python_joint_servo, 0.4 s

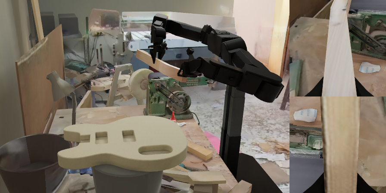R joints -104 23 95 -100 -90 25 67, 396 19 369, 11 30 -95, 96 20 18, 28. L joints -14 -74 27 111 85 -54 -45, 309 308 374, 42 -76 -50, -90 -39 -19, 30. Camera 650 1784 803, -10 -93 -34, -99 10 0
right.servo_j([-1.808, 0.402, 1.654, -1.738, -1.576, 0.439, 1.178])
right.gripper.move(0.028)
left.servo_j([-0.237, -1.296, 0.469, 1.938, 1.483, -0.934, -0.779])
left.gripper.move(0.030)

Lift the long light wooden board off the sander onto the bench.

right.servo_j([-1.769, 0.397, 1.624, -1.547, -1.363, 0.688, 1.050])
right.gripper.move(0.000)
left.servo_j([-0.071, -1.271, 0.295, 2.013, 1.248, -0.762, -0.663])
left.gripper.move(0.000)
